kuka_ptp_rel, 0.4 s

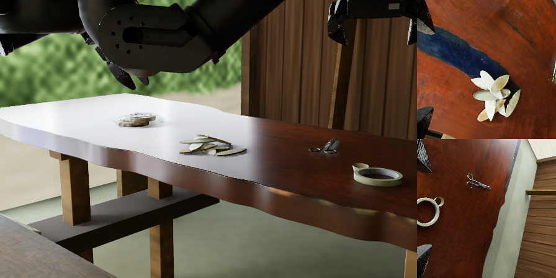R joints 2 -8 -47 -130 31 46 94, 382 -443 269, 76 32 -57, 41 -91 3, 92. L joints 2 23 3 -121 -35 46 -85, 410 226 136, 31 -52 -79, -86 -51 0, 92. Camera -432 -838 300, 70 68 -22, 70 -72 0

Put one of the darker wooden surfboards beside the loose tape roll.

L: PTP_REL {A1 -2.60, A2 1.44, A3 -10.10, A4 2.41, A5 -4.73, A6 -1.34, A7 -1.34}
